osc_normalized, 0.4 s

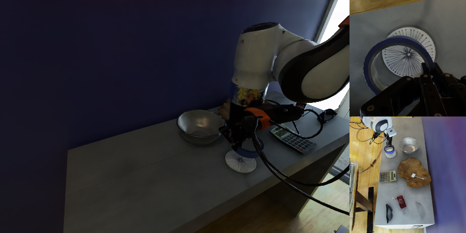R 409 398 83, -1 -5 -100, 28 96 -5, 11. Camera 162 782 458, 72 -44 -53, -53 -85 -1

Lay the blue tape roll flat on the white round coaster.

[0.017, 0.046, -0.147, 0.000, 0.000, 0.000, 1.00]
